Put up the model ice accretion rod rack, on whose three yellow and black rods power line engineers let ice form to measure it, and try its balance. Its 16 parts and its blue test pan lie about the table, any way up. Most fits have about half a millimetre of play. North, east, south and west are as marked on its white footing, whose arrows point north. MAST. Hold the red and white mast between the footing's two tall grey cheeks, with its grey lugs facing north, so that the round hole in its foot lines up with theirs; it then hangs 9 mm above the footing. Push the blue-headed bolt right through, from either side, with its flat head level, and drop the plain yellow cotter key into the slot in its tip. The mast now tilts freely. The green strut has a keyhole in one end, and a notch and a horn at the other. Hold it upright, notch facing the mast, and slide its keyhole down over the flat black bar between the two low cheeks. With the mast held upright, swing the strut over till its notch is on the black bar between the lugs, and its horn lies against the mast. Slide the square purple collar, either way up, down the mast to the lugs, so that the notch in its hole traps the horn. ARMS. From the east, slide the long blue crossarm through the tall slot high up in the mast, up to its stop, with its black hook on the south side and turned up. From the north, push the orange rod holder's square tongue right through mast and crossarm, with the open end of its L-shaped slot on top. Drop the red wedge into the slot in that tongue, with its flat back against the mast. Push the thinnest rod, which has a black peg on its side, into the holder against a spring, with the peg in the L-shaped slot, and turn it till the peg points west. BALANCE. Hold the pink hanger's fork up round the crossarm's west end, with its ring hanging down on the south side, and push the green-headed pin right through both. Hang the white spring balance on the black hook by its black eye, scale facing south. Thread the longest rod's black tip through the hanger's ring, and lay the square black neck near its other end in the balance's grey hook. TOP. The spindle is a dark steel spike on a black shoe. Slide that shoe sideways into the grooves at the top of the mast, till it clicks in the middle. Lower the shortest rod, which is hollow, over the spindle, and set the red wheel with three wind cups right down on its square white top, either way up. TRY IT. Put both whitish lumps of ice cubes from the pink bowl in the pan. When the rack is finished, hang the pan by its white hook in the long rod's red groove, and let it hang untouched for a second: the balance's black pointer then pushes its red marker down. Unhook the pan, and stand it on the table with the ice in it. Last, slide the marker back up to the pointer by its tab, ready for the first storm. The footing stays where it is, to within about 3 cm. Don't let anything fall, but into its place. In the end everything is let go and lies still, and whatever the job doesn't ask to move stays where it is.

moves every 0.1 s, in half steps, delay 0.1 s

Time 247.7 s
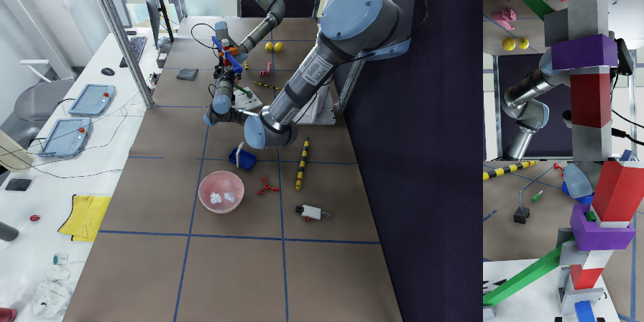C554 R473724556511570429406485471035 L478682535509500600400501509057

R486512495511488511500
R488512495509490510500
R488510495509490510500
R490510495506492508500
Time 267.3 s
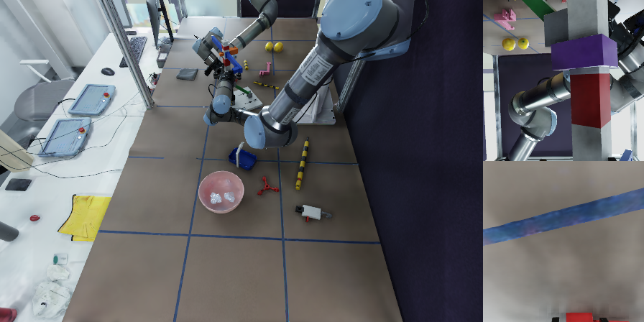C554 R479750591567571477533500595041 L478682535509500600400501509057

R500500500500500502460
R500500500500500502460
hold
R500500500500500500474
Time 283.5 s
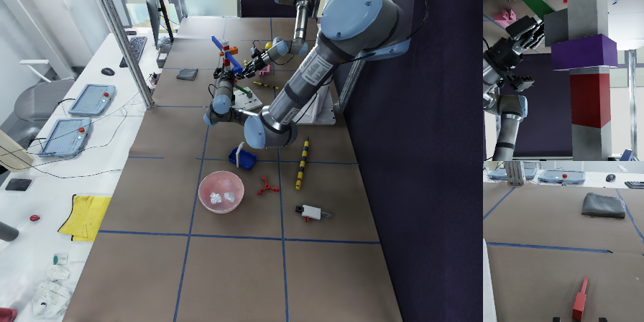C554 R492740595420560500498498600039 L478682535509500600400501509057

R506496492498522502500
R506496494498520502500
R506496494498520502500
R506496494498520502500
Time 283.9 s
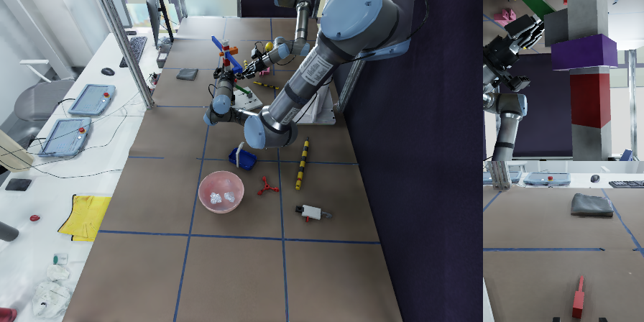C554 R493740594419559507508498600039 L478682535509500600400501509057

R506496494498520502500
R506498494498520502500
R506498494498520502500
R504498494498518502500
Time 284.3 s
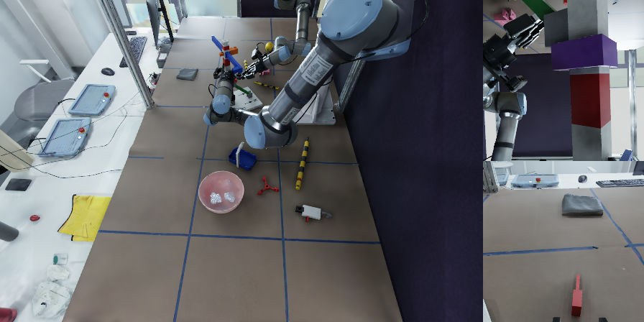C554 R494740594420558514516499599039 L478682535509500600400501509057

R504498494498516502500
R504496494498516502500
R504496496498514502500
R502496498500510502500
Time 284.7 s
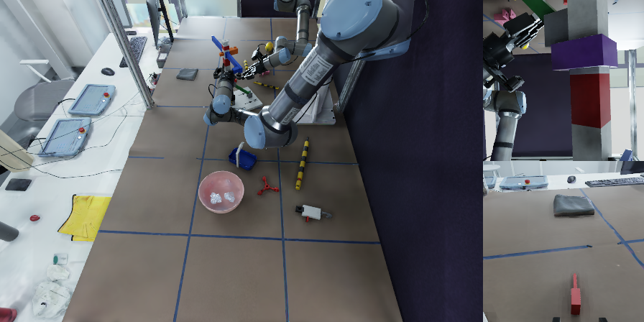C554 R494740593420558519523500597039 L478682535509500600400501509057

R502498498500506502500
hold
hold
hold
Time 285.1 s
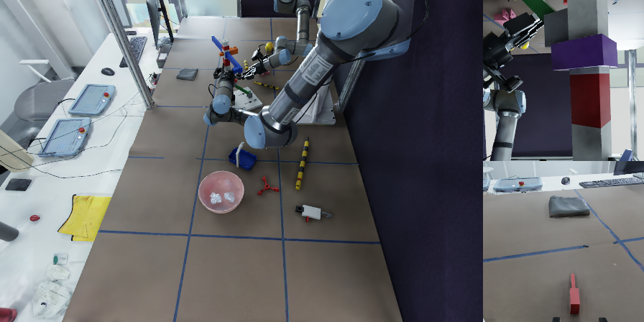C554 R495740593421557521526500597039 L478682535509500600400501509057

hold
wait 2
R490506503
R482512505
R472520507
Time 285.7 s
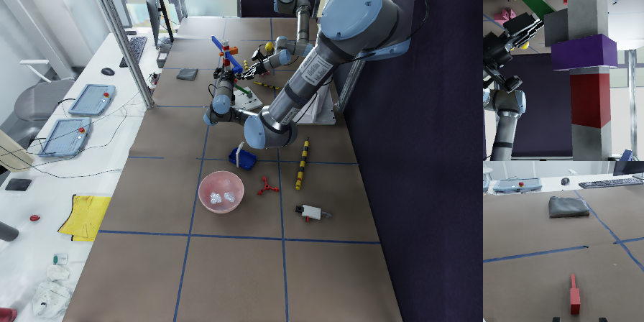C554 R495740593421557522526500596039 L478682535509500600400501509057

R467524512
R465524512
R465524512
R468522510500502500500
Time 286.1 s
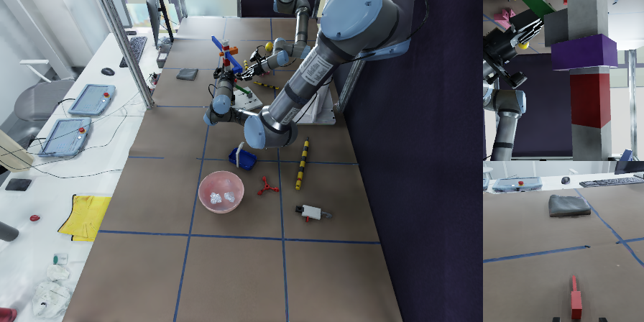C554 R491742594421557521526500597039 L478682535509500600400501509057

R470520510
R472518509
R474516509
R476516507
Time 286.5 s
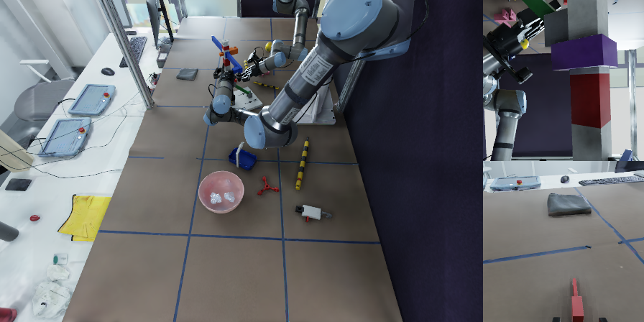C554 R488745595421557522527500596039 L478682535509500600400501509057

R480514507
R482512507
R482512507
R484510507
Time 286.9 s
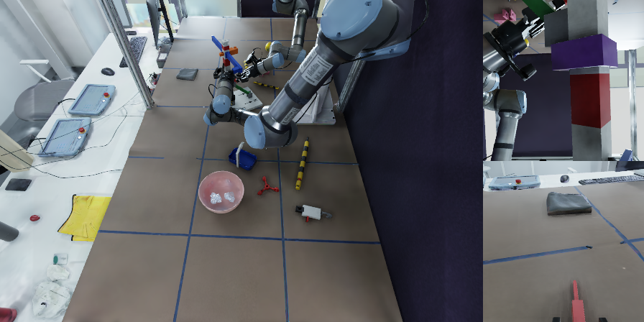C554 R486746595421557522527500596039 L478682535509500600400501509057

R484510507
R486508505
R488506505
R490506505
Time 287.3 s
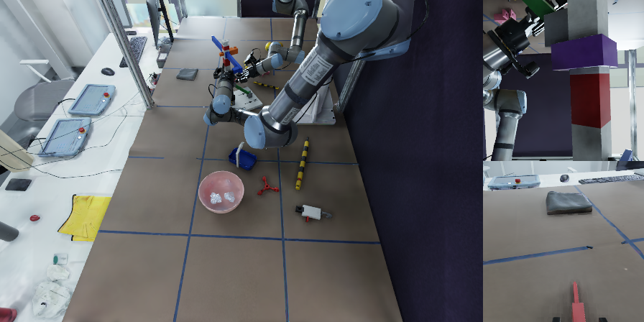C554 R484747596421557522527500596039 L478682535509500600400501509057

R490506505
R490506505
R490506505
R490506505
